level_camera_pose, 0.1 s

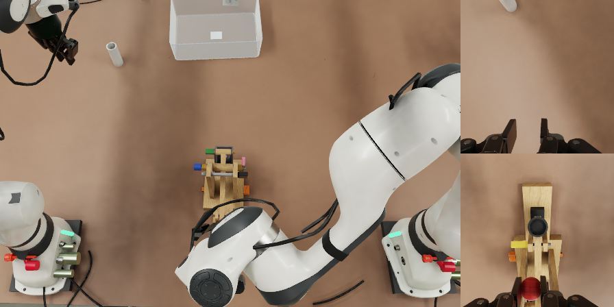R -28 927 236, 1 88 48, -100 1 1, 23. L -455 822 669, 0 100 0, 91 0 -41, 30. Camera 1154, -1 91 42, 100 1 0
R493732309501588548400501501023 L386706417500600500591500459030

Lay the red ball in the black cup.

R491742309500587549400498503000 L386706417500600500591500459029
